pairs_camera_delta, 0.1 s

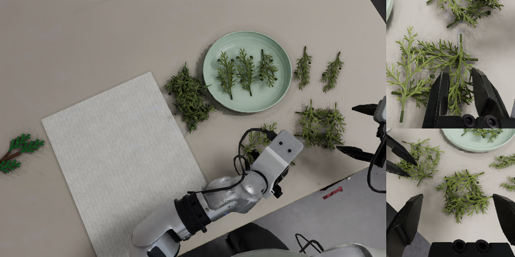R 302 0 860, -73 -17 66, 44 -86 27, 82. L 179 67 916, 53 -26 81, 68 70 -22, 25. Camera 926, 0 -29 -96

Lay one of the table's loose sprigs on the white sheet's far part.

R: position x=+0 y=+0 z=+0 | L: position x=-2 y=+2 z=+2 rotation rx=-0.1 ry=-0.3 rz=+0.0 grip=-25
